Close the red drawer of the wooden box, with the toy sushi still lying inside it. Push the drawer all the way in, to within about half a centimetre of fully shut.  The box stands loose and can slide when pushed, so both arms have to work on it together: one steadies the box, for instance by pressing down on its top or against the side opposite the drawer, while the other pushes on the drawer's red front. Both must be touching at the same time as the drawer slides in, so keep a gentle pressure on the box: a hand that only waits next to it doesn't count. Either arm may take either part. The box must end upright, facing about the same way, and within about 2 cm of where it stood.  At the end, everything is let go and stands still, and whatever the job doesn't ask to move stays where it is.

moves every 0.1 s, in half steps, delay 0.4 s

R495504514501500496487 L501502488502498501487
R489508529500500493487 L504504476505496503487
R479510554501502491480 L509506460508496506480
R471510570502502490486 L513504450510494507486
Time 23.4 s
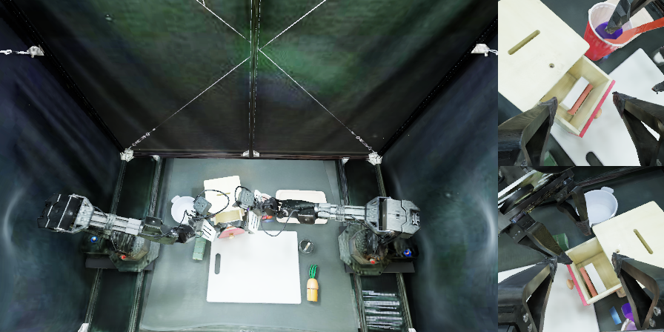C565 R485754317417555505516514598062 L475766316562566543574471439063

R472508568504500491492 L515498454508494506492
R472510568504500491486 L514502459509494504486
R471512570504500491487 L512508462508492506487
R471514573504500488492 L514510459510492507492
R473518574504500488486 L512516462510492507486
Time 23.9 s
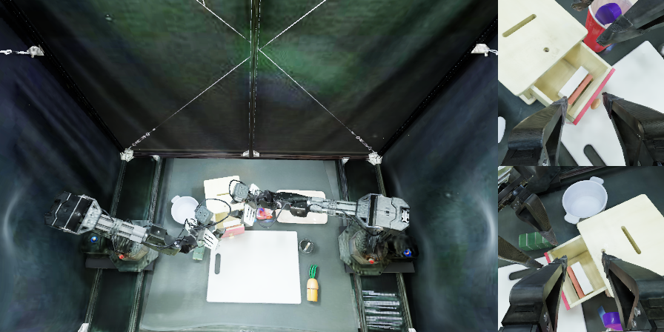C565 R483759326422562506518513597038 L475770310556567548578477441039

R475524570504500488487 L510522468510492507487
R477524564505500489492 L510522472508492506492
R480522549504500491486 L508526481508492503486
R483518535503500492487 L507528490508494503487
R484512526 L506524495506496502500
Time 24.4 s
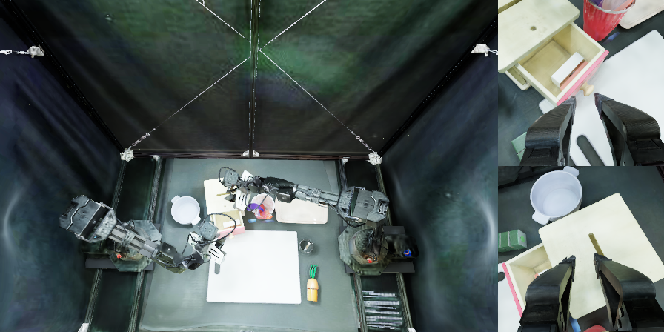C565 R478767341430571507520510597017 L476774301548567556582487445017

R485506521504500498500 L507516497504496501500
R487498518503500500500 L508510496504498501500
R492504514502500497500 L508508499
R498510510 L508506499503498500500
R499516509 L507506500
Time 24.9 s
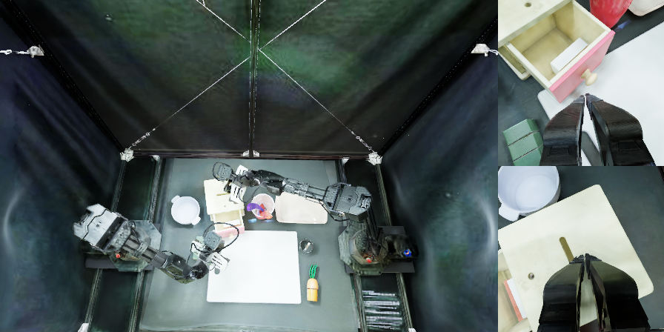C565 R476776350437577508521507598000 L476782299541566562586495449000

R500520510501500496500 L507506500
R500526507502500494500 L509504501501498498500
R503524507502500494500 L506502502
R504524505 L507496500
R504522505 L507492500
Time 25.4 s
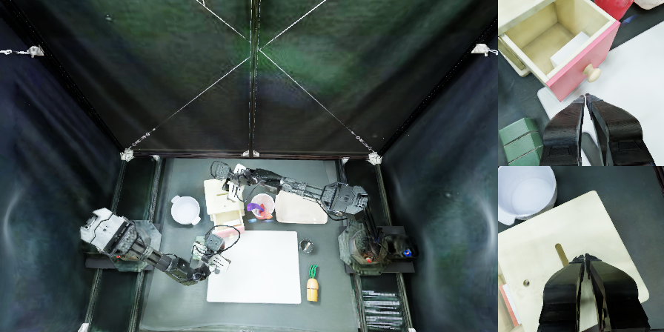C565 R474776352437577509521506598000 L476786299539566565587498450000

R504520505 L507490500
R504522505 L508490499
R504522505 L508490499
R505522503 L507492500
R505522503 L504492501
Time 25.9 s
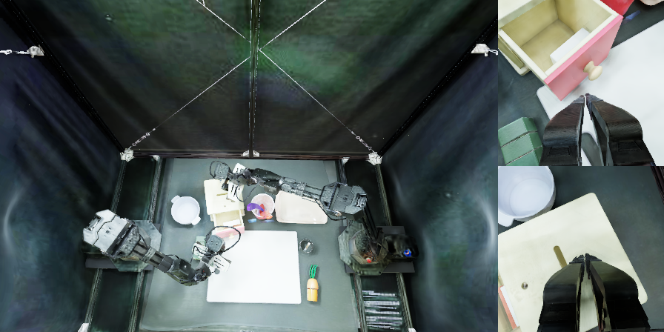C565 R474776352437577510521505598000 L476788299538566565587499450000

R505522503 L502496501
R505522503 L500496503
R505522503 L500496503
R505522503 L502496501
R505522503 L502496501
R505522503
R505522503
R505522503
R505522503
R505522503
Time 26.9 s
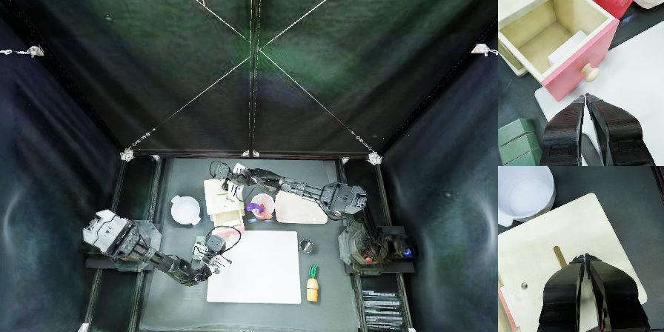C565 R474776352437577510521505598000 L477787299539565565587498450000

R505522503 L496500512
R505522503 L496500524
R505522503 L490502535
R505522503 L486506537
R505522503 L484506547
R505522503 L480504559
R505522503 L479506568
R505522503 L478508570
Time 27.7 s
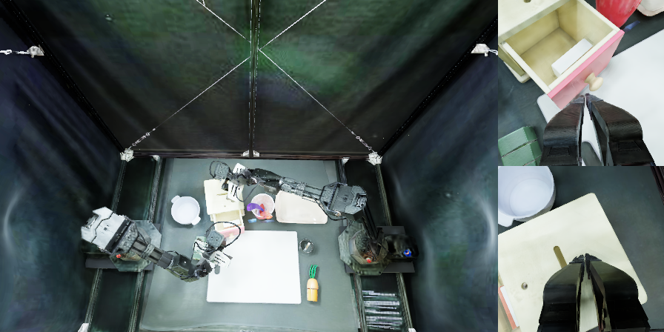C565 R474776352437577510521505598000 L477786303539565565587496451000

R505522503 L479508558504498505500
R506522502 L479508547504498505500
R506522502 L482508536
R505520503 L484510530
R508522503 L483510527
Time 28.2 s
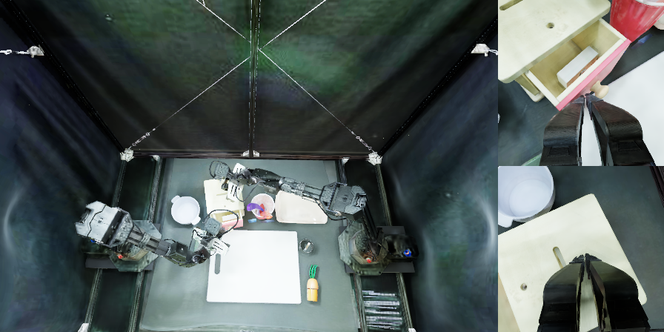C565 R473776352437577510521504598000 L475785314540565564587495450000

R506522502 L486510524
R505520503 L486510520
R505522503 L487510518
R506522502 L487510518
R506522502 L487510518
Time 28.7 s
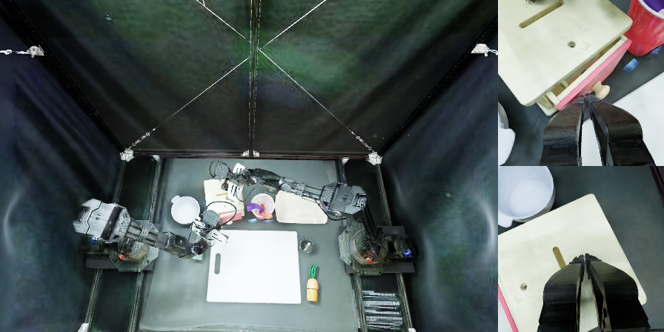C565 R473776352437577510521504598000 L474785321540564565587496451000

R506522502 L486510512
R506522502 L488510506
R508522503 L490510503
R508522503 L489510502
R506524502 L489510502
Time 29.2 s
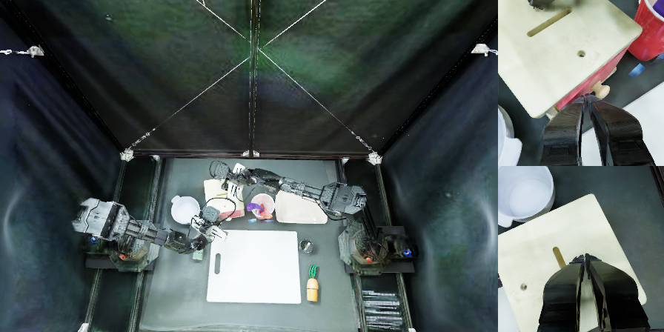C565 R473776352437577510521504598000 L473785324540564565587496451000

R506524502 L489510502
R506524502 L492508501
R506522502 L494506501
R506522502 L496506502
R508522503 L496504502
R508522503
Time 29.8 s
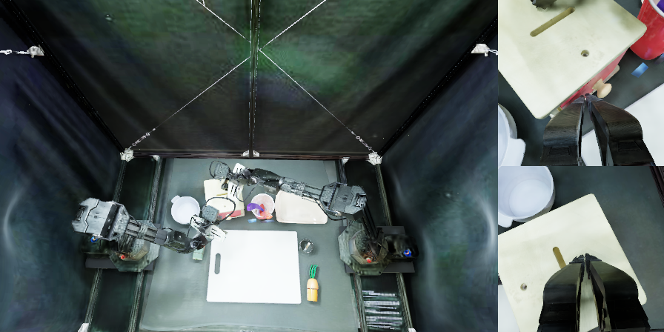C565 R473776352437577510521504598000 L472786324539565566587497451000

R506524502
R506524502 L498502506
R506524502 L496502512
R508522503 L498500513
R506522502 L498500510
R506522502 L496498512
R506524502 L496498512
R508522503 L498498510
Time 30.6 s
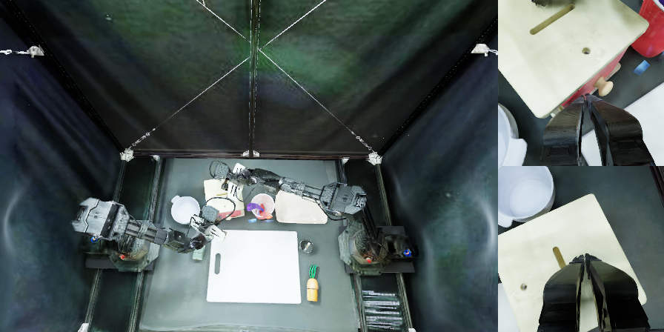C565 R473776352437577510521504598000 L472786324540565565586497450000

R508522503 L496498512
R506522502 L498498510
R506524502 L498500510
R506524502 L498498510
R508522503 L498498510
R508522503 L501492491
R506520502 L503484471
R508500503499500494514 L511460446500498500514
R510476502499500494508 L520442426500502497512
R517446500498500496531 L525422422497504493534
R518416495498500499526 L523412428496504495526
R518396495500500503540 L521416446496502495540
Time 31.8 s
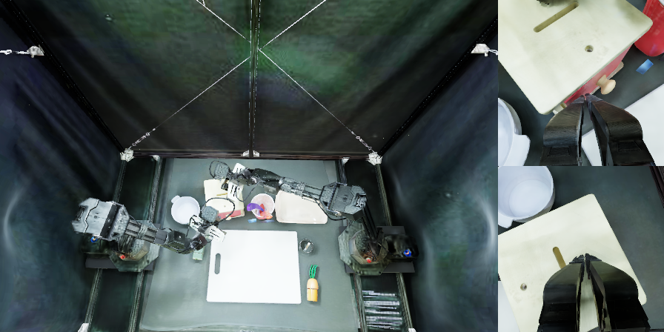C565 R473776353437577510521504598001 L471786324537565566588500452002

R515380496504500508531 L517426458496502495528
R510404500505500511518 L515452469497502493515
R502430504505500511505 L513472475499504494500
R496450502504500508500 L512484479499506494500
R496456499504500508500 L511486481498506496500
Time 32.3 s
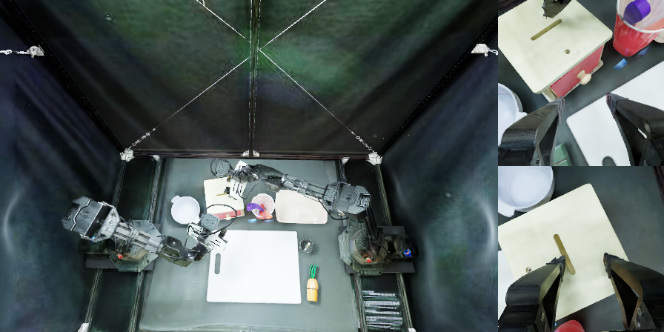C565 R478770352443582508522506597050 L473771313536565567588500452053

R494456501503500510500 L512488479498506496500
R494454498503498510500 L514488480498504496500
R494462501503500507500 L510490485
R496476502 L506494492
R499490502 L503498495
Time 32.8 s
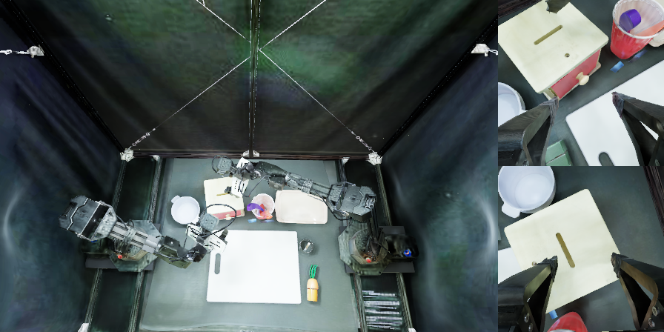C565 R480765352443581509522505597061 L473768312536565567588500453062

hold
hold
hold
hold
hold
